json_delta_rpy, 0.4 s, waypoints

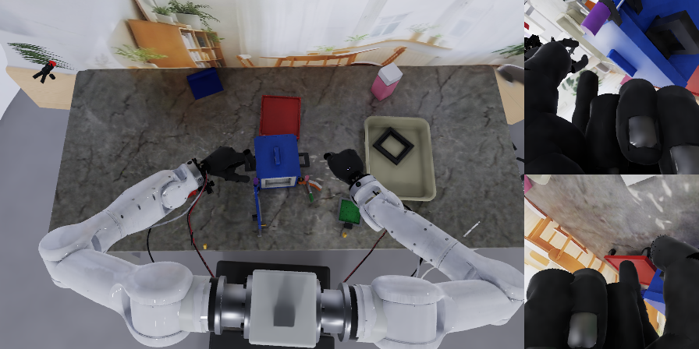R 448 -179 124, 30 24 -92, -90 -26 -36, 24, tips -9 -126 211, -1 -153 199, -25 -123 111, 3 -113 108, 6 -116 93. L 383 89 181, -38 -90 -23, 92 -39 1, 20, tips 19 140 195, 29 164 185, -4 137 98, 19 125 96, 23 129 78. Camera -14 32 1277, 34 2 -94, 4 -100 0

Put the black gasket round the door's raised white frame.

{"right": {"position": {"x": 39.0, "y": -78.9, "z": -29.3}, "rotation": {"roll": 9.4, "pitch": 8.4, "yaw": -20.8}, "grip": 0.28, "thumb": {"thumb_x": 0.5, "thumb_y": -0.5, "thumb_z": -0.3}, "index": {"index_x": 0.2, "index_y": 0.5, "index_z": -0.4}}, "left": {"position": {"x": 0.0, "y": -0.1, "z": 0.2}, "rotation": {"roll": -0.1, "pitch": 0.0, "yaw": 0.0}, "grip": 0.24, "thumb": {"thumb_x": 0.6, "thumb_y": 0.4, "thumb_z": -0.3}, "index": {"index_x": 0.2, "index_y": -0.6, "index_z": -0.4}, "middle": {"middle_x": -0.1, "middle_y": 0.1, "middle_z": -0.1}}}
